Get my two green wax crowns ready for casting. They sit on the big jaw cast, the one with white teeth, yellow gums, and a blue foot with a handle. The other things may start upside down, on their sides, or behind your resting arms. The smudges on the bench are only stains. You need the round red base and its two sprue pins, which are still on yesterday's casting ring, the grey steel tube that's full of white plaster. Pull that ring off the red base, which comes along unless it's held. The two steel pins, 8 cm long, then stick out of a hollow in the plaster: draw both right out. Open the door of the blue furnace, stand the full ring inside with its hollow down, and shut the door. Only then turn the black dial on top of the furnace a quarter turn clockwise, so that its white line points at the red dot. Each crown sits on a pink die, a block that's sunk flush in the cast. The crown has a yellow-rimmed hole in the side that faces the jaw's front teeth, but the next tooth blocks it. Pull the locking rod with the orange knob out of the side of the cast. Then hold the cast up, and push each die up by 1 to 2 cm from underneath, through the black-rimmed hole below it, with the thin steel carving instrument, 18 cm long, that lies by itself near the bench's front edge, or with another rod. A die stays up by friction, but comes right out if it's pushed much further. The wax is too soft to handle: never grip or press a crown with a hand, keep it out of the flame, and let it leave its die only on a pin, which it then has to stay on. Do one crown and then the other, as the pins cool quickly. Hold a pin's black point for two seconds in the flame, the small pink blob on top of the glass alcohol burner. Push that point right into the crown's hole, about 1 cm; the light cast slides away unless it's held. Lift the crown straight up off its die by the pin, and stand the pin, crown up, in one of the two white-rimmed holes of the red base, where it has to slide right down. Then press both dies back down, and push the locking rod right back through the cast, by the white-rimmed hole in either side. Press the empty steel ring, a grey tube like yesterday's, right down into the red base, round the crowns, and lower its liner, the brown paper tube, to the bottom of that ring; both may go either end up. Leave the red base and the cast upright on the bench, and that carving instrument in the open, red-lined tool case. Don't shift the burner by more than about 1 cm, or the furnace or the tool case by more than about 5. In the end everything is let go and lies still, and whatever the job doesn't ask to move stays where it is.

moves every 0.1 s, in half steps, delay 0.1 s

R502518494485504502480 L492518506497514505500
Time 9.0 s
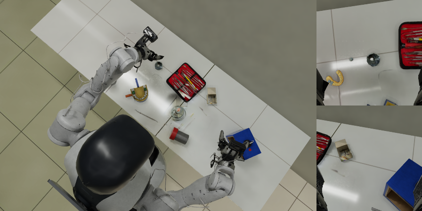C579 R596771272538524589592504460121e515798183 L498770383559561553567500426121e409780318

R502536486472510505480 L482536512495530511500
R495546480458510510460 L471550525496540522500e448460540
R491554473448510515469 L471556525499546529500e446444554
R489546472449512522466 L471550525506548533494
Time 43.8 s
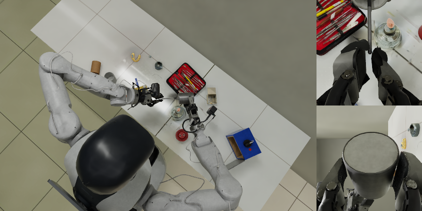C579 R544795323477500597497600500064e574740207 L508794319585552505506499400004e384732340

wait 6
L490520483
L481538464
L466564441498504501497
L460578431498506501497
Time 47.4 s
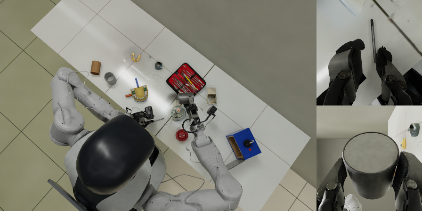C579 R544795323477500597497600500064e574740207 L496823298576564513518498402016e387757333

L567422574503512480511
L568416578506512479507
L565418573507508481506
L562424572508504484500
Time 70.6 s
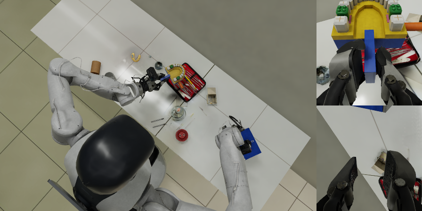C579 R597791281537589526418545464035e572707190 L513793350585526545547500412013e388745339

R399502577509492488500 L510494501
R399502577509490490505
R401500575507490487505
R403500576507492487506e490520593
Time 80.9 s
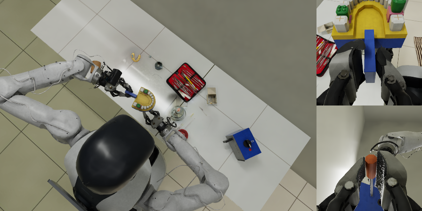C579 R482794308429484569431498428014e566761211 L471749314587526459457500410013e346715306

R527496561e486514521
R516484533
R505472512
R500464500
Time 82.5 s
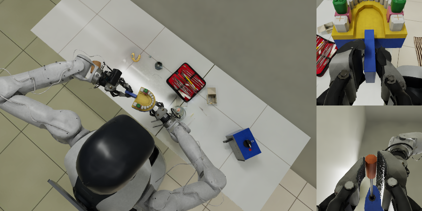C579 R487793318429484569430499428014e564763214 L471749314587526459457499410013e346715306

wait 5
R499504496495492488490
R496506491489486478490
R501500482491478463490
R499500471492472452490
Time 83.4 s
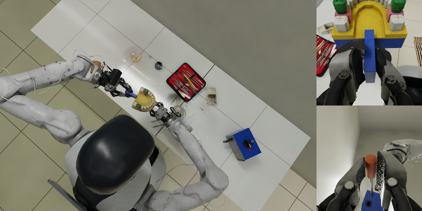C579 R485794316423496564436503423014e566758214 L471749314587526459457499410013e346715306

R517496467497470448490
R529498462501468449490
R550504461503468449490e518444488
R562508461503466451490e514450487
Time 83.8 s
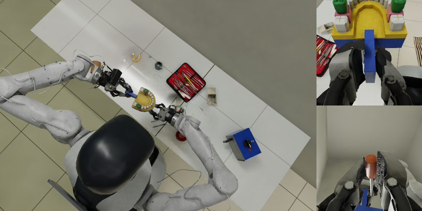C579 R489795308415528544461521410014e571745214 L471748314587526459457499410013e346715306

R583510462504466455490
R597514462504466455490
R607524462498468460490 L505528505
R607526464497468466490 L512558509
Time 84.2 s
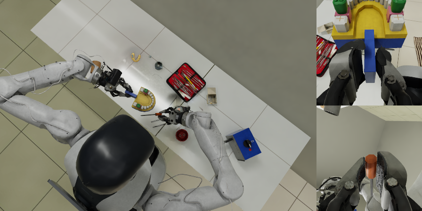C579 R503798299419553524491530405014e573736213 L471748314587526459457499410013e346715306

R608534469494468467490e494448531 L515592512
R606536468492470469490e489444543 L519610515
R607542471492470467490 L516620517
R607546471492472469490 L515620514498502501490
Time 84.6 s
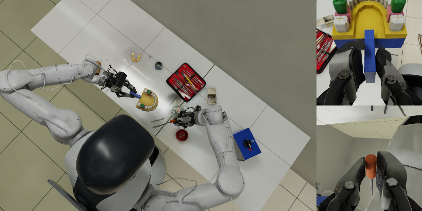C579 R527806290432573500526524406014e571726219 L475768318588526459457501410013e352720316

R603550471494472469490 L511622513
R603554471494470467490 L507624512
R596558474497468464490 L494624509
R594562475502468463490 L484624506
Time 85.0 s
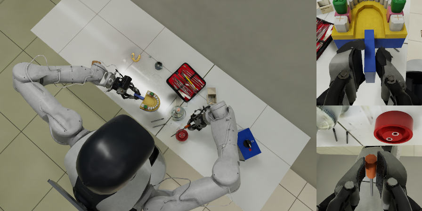C579 R548817285453587484551512415014e568723227 L477792321587525458457501410013e361728326

R585566477508466463490 L465620499499494502490
R576572479512464462490 L450614493499490502490e507542498
R543558485514472473490 L449608491497486503490e502544492
R520546487513480481490 L460600494497480503490
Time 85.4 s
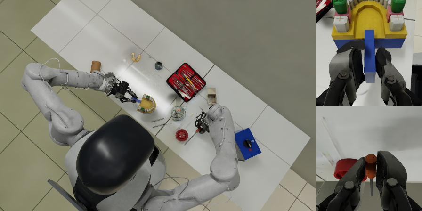C579 R564830282483597484572501431014e567723229 L470815321590525463462501408013e366737329

R506538491509490490490 L477576492499486502490
R498534491 L489554493498494501490
R500520494 L499536498
R503508497 L501530498
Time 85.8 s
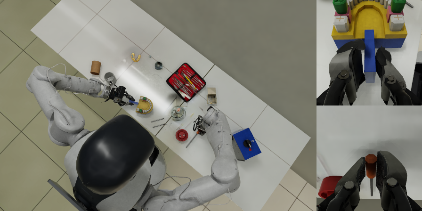C579 R566837280490599488577500436014e568725227 L466828321592525471470500405013e368744328

L501516498
L501506498
hold
hold
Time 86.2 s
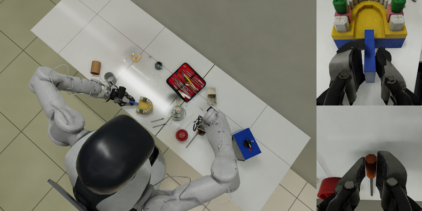C579 R566838280490599488577500436014e568725227 L466831321592526471470499405013e369746329

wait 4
R500500500500500500515
R500498500500500500515
R500498500500500500512
hold
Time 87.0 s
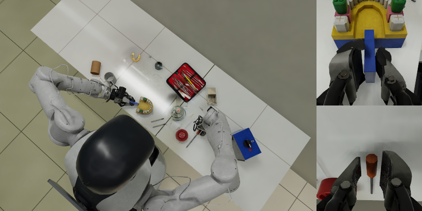C579 R566838280490599488577500436026e568725227 L466831321592525471470500405013e369746329

hold
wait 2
R498480499
R496462499500504500500
R477456502505520505500
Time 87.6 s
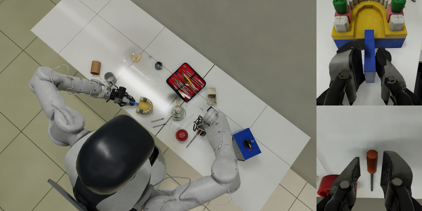C579 R566836280490599488577500436027e568724227 L466831321592525471470500405013e369746329

R454460502510532511500
R422464506515542514500
R400466511520548518500
R394476511519540515500
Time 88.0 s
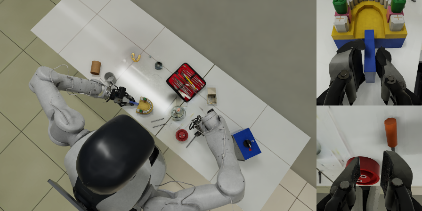C579 R555828281481598500556510418027e572723216 L466831321592525471470500405013e369746329

R400484509514532510500
R397490512507524504505
R397496514502520499505e496526524
R390500516494512490505e483510570
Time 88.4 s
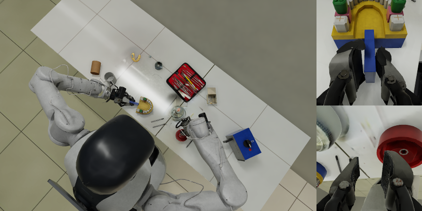C579 R535825283479597513534519408030e574731210 L466831321592525471470500405013e369746329

R392504517488506482500
R390510516484500481500
R395514515483500479500
R427518512488502482500e432464614
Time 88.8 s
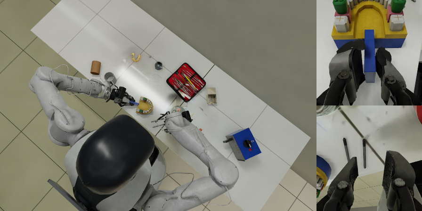C579 R513826286492600504529507405033e567731228 L466831321592525471470500405013e369746329

R455518507493506486500e444466578
R489512503497504489500
R495504503
R503500503
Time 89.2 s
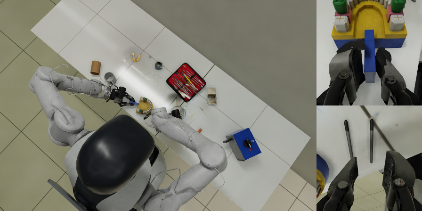C579 R504829287500600500527500404033e558727243 L466831321592525471470500405013e369746329

hold
hold
hold
R500516500500500500488
R498532499500500500488
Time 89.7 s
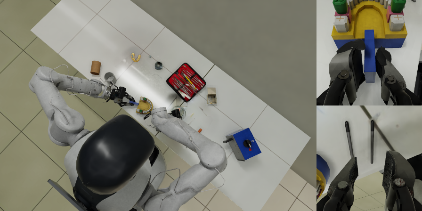C579 R505830288500600500527500404031e558728243 L466831321592525471470500405013e369746329

R493540494499500502485
R493540494499500502491
R495536497499502502495e486506513
R497530497e486500515
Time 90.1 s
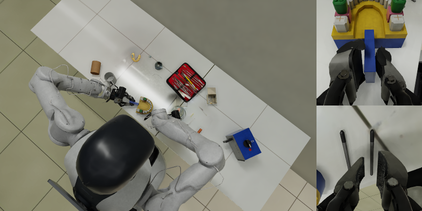C579 R504836287500600500527500404015e557732244 L466831321592525471470500405013e369746329

R504514501501500498485
R504510499501500498486
R506510493
R504508493
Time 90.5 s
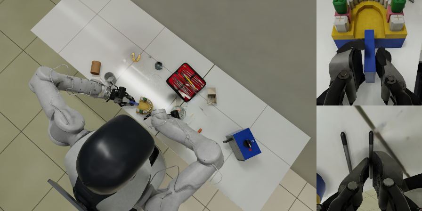C579 R503839288499600501527502404004e555731246 L466831321592525471470500405013e369746329

R504508493
R504508493
R504508493
R504508493
R504496493
R504482493
R503476497
R499474502
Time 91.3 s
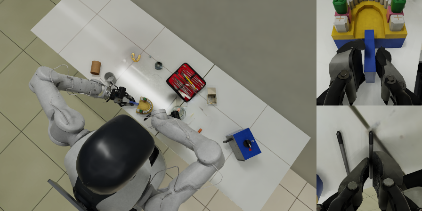C579 R504837287500600500527500404004e556730246 L466831321592525471470500405013e369746329

R498484501e497480503
R498494501e495486505
hold
hold
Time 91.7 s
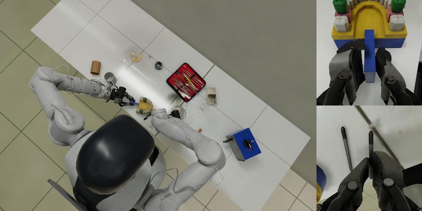C579 R504834287500600500527500404004e556726246 L466831321592525471470500405013e369746329

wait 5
R502494501501486498497
R504486501501472498497
R513476506505458497497
R520470511512448495497e502456492
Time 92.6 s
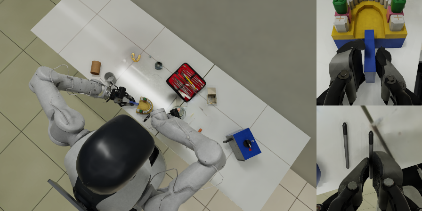C579 R505833287501600501541500409004e556724245 L466831321592525471470500405013e369746329

R526462513514446495497e504440486
R534456511514444493497
R542452513511446497497
R543450511507446498497e495418474
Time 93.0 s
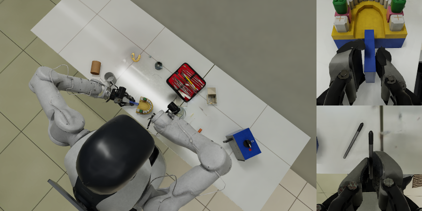C579 R509825290500599511575507434004e557714242 L466831321592525471470500405013e369746329

R552452516501446498497e474408487
R559454518495444495497
R568466524492446492497
R568476526490446491497
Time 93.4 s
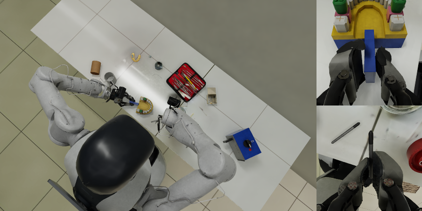C579 R518816292495600508595507471004e554700239 L466831321592525471470500405013e369746329

R568492526490450489497
R565502528492454490497e489510518
R552508522495466495497e501518511
R537510516499478498497
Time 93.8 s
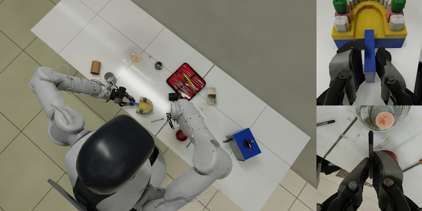C579 R530815297499600500600501508004e549697242 L466831321592525471470500405013e369746329

R521506508499490498497
R505502503
hold
hold
